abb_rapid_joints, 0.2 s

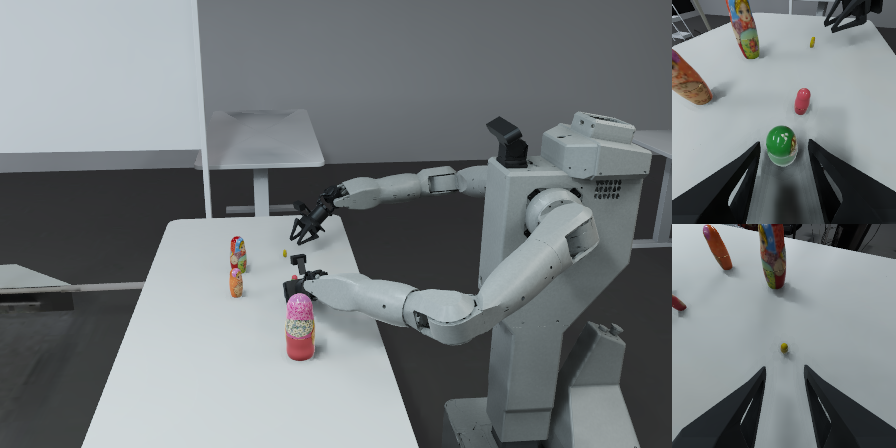R joints -41 -71 45 89 -63 -34 21, 699 -426 54, 68 40 -61, 50 -86 0, 46. L joints 69 34 -81 -81 60 21 25, 713 -61 25, 30 -81 -50, -94 -34 -1, 57. Torso joints -520. Base. Camera 735 1764 911, -8 -94 -34, -100 8 0
T_ROB_R: MoveAbsJ [-41.2,-70.7,44.7,89.5,-62.7,-33.8,21.0], vmax, fine, tool0;
T_ROB_R: g_MoveTo 45.8;
T_ROB_L: MoveAbsJ [68.8,34.3,-81.0,-80.9,59.9,21.3,25.4], vmax, fine, tool0;
T_ROB_L: g_MoveTo 57.2;
Set_torso [-520.0];
Set_base [0.0,0.0,0.0];

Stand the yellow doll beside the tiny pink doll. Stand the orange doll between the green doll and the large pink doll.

T_ROB_R: g_MoveTo 46.7;
T_ROB_L: MoveAbsJ [68.8,36.1,-81.0,-82.6,60.0,21.8,25.8], vmax, fine, tool0;
T_ROB_L: g_MoveTo 58.4;
